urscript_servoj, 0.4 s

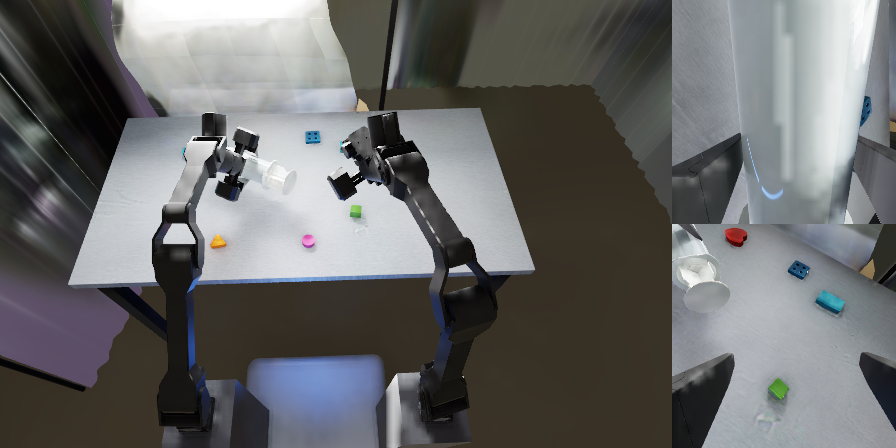R joints 14 104 95 -36 -6 -19, 485 -110 228, 66 28 -69, 52 -84 16, 86. L joints -3 142 129 -43 15 -69, 607 174 89, 52 -29 -80, 70 -38 60, 63. Camera -112 -34 918, 54 -2 -84, -4 -100 0
servoj([0.2469, 1.8163, 1.6604, -0.6212, -0.1046, -0.3267]) # right
rq_move(0) # right
servoj([-0.0445, 2.4815, 2.2555, -0.7588, 0.2680, -1.1994]) # left
rq_move(67) # left

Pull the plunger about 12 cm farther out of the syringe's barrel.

servoj([0.4127, 2.2000, 1.8924, -0.5129, -0.1735, -0.5551]) # right
rq_move(97) # left
